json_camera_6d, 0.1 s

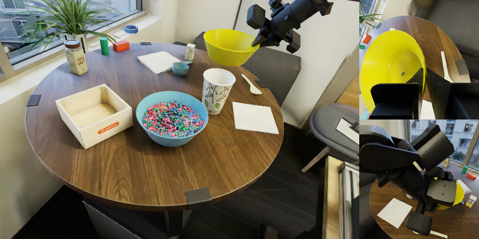R 240 -238 664, -44 26 86, 87 34 35, 2. Camera 397, 10 -74 -67
{"arm": {"position": [0.240, -0.238, 0.664], "rotation": [0.200, -0.905, 0.376, 0.873, 0.338, 0.351], "gripper": 0.002}}

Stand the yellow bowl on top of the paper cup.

{"arm": {"position": [0.232, -0.238, 0.616], "rotation": [0.205, -0.903, 0.377, 0.871, 0.344, 0.350], "gripper": 0.000}}
